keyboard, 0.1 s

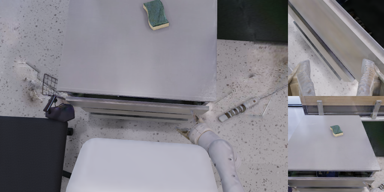R 177 1072 124, -38 74 55, 69 -16 70, 84. Camera 917, 0 98 21, 100 0 0

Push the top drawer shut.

-
